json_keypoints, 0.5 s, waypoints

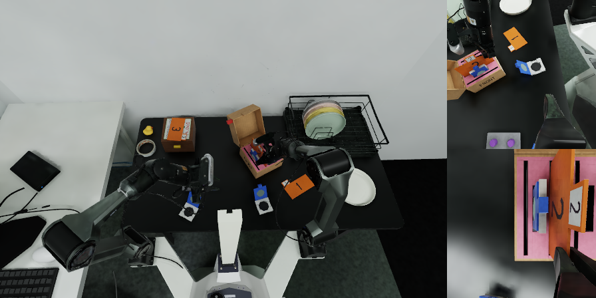R 347 -190 112, 30 15 -94, 43 -90 0, 3. L 158 31 309, 7 -69 -72, -98 8 -17, 23. Camera -167 10 1078, 51 -2 -86, -5 -100 -1
{"right": {"points": [311.0, -207.3, 225.6, 341.8, -179.4, 112.5, 351.6, -199.9, 112.4]}, "left": {"points": [149.4, 113.8, 396.1, 136.7, 33.0, 305.7, 179.0, 29.8, 312.9]}}

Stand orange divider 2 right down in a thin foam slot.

{"right": {"points": [318.0, -202.8, 225.0, 343.4, -178.7, 109.7, 352.1, -196.7, 109.6]}, "left": {"points": [149.4, 113.8, 396.1, 136.0, 33.0, 305.6, 179.5, 29.7, 313.0]}}
